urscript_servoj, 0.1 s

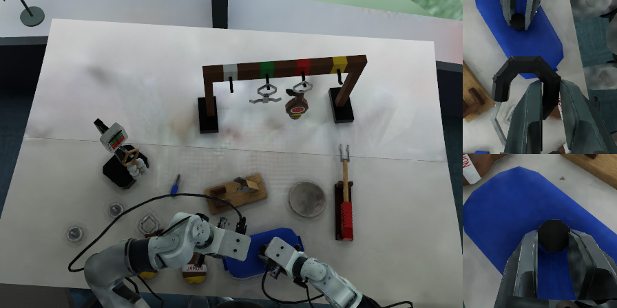R joints -20 -58 23 -39 49 48 15, 236 -55 68, 36 68 -64, 89 -46 1, 24. L joints -98 62 -56 -28 -46 65 -71, 215 42 184, -10 -41 -91, -97 24 0, 14. Camera 73 27 1132, 37 1 -93, 6 -100 1
servoj([-0.3522, -1.0105, 0.4005, -0.6835, 0.8522, 0.8306, 0.2657]) # right
rq_move(181) # right
servoj([-1.7182, 1.0864, -0.9857, -0.4974, -0.7976, 1.1409, -1.2323]) # left
rq_move(212) # left

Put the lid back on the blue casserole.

servoj([-0.3528, -1.0106, 0.4031, -0.6858, 0.8555, 0.8423, 0.2584]) # right
rq_move(214) # right
rq_move(255) # left
